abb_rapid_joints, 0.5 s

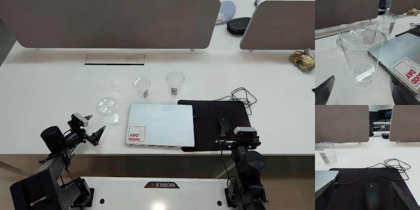R joints 0 0 1 -3 1 1, 245 -300 149, 100 -1 -7, -1 -100 -3, 88. L joints 27 66 13 26 62 24, 285 277 109, 77 -59 -24, -60 -80 2, 86. Camera -98 13 843, 54 0 -84, 0 -100 0
T_ROB_R: MoveAbsJ [-0.4,-0.1,1.2,-3.3,1.4,1.1], vmax, fine, tool0;
T_ROB_R: g_MoveTo 87.8;
T_ROB_L: MoveAbsJ [26.7,65.7,12.6,26.1,61.6,24.3], vmax, fine, tool0;
T_ROB_L: g_MoveTo 86.5;

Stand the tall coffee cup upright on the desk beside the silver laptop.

Stop;
